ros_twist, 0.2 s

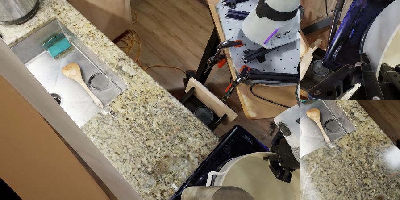R 175 467 314, -4 -3 -100, 42 91 -4, 6. Camera 514 489 911, -6 -37 -93, -99 15 0

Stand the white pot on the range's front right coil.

twist: {linear: {x: -0.003, y: -0.014, z: -0.038}, angular: {x: 0.14, y: -0.08, z: 0.01}}
gripper: {position: 0.000}
